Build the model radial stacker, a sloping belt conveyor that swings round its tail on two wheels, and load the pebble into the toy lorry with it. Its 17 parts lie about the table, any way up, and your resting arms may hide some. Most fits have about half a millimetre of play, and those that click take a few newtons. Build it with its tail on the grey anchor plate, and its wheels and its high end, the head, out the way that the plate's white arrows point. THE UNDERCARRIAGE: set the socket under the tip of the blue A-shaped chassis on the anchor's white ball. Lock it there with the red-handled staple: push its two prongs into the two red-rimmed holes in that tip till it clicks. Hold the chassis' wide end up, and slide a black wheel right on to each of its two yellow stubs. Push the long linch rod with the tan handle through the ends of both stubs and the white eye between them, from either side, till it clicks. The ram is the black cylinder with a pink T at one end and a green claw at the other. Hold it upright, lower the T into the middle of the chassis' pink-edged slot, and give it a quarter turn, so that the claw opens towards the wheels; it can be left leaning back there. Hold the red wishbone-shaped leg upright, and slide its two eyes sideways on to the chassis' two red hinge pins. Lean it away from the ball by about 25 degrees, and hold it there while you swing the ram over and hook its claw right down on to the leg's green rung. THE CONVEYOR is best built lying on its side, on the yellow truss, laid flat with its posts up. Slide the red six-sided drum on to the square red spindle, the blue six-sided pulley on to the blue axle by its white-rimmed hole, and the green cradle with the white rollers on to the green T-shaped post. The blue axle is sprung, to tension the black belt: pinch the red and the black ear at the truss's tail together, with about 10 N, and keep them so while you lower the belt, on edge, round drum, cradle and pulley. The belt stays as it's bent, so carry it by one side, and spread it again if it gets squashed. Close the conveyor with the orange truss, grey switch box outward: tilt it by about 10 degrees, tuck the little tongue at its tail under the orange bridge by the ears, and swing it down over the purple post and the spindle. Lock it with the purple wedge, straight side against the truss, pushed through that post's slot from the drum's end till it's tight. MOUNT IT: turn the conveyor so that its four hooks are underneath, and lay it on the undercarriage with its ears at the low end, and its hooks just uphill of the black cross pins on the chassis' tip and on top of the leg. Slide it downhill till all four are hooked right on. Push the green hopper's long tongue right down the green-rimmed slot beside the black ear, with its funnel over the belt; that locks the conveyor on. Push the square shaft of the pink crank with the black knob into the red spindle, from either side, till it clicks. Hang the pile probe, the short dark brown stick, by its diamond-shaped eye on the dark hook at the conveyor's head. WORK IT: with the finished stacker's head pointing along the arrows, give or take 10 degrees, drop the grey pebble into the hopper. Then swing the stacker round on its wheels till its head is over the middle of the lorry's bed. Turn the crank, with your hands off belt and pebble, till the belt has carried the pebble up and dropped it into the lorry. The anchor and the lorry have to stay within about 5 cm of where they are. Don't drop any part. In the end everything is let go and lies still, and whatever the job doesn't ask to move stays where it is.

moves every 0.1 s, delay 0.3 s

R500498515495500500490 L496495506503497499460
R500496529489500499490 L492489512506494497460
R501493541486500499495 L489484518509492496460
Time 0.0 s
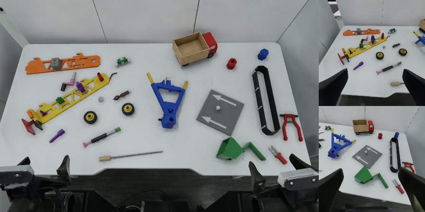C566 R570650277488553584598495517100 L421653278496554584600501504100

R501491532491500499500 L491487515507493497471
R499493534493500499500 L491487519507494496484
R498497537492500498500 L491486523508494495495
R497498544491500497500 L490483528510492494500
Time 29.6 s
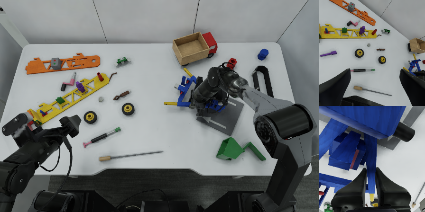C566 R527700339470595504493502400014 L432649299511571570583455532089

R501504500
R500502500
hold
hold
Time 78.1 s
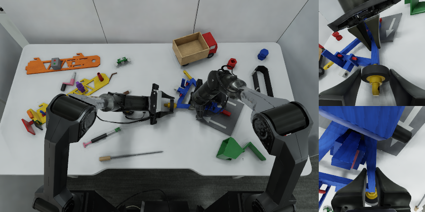C566 R527705340469595505492502400014 L508704342587547513493539408050

hold
L501501500500501500514
L501501500500501500512
L500500499500501500507
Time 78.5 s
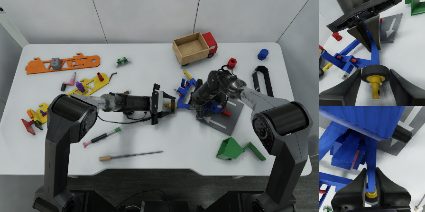C566 R527705340469595505492502400014 L509704342587547513493539408050

L500501498
L500501498
hold
hold
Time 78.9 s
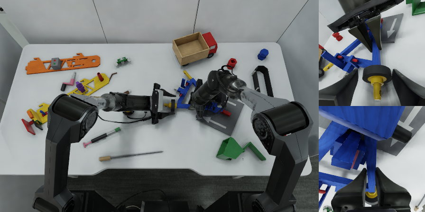C566 R527705340469595505492502400014 L509704343587547513493539408061

hold
hold
hold
L488493498
L476487496
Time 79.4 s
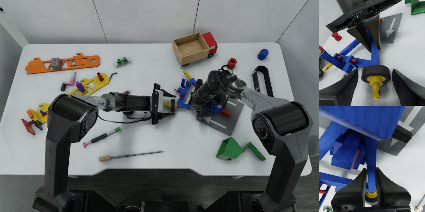C566 R527705340469595505492502400014 L509704342587548513492539408061

L464478495498496499500
L457470498498491497500
L456469497496486495513
L458471495495483493513
L468478497496485494507
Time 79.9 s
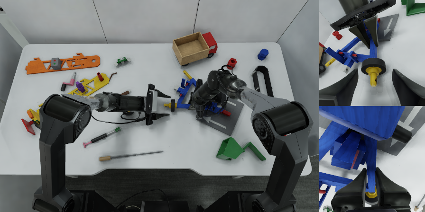C566 R527705340469595505492502400014 L502701341587548513493538408061

L468482495495484494500
L466485492494482494500
L463489487492479493500
L463492486492478493500
